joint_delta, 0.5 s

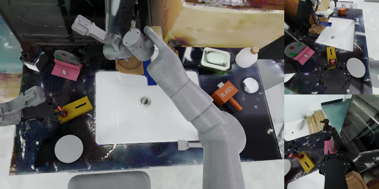R joints 67 15 -65 -61 36 37 41, 580 88 276, 25 72 -65, 95 -32 1, 27. L joints -99 72 127 -106 -63 3 -32, 395 161 234, 26 -74 -62, -94 -33 0, 16. Camera 161 -5 1012, 34 -14 -93, -7 -99 13

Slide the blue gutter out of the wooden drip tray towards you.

R500500500500500500500501 L541501468508512496502484
